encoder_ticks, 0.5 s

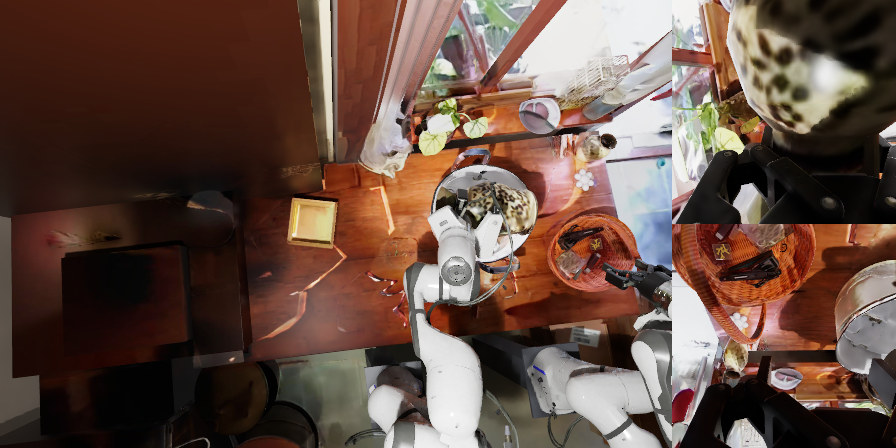R joints -3 -63 -8 -161 -2 126 -8, 346 -333 225, 47 3 -88, 1 100 4, 89. L joints -32 -10 11 -140 -17 168 -80, 569 66 167, 55 -31 -77, -77 17 -62, 81. Camera 398 443 1401, 13 -2 -99, -12 -99 0
2010,1327,1956,214,2028,3481,1954,89,1678,1929,2176,456,1851,3960,1140,81

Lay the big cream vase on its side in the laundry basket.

2010,1327,1956,214,2028,3481,1954,89,1605,1970,2186,447,1679,4052,1145,42
